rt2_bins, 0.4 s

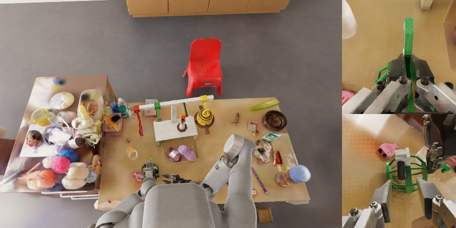R 265 59 112, 35 82 -46, 74 6 67, 34. L 366 139 89, 67 5 -75, 8 -100 1, 8. Camera 32 10 1451, 46 -1 -89, -4 -100 -1

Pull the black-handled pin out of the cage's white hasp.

0 134 144 118 128 128 129 157 129 128 129 128 127 128 255
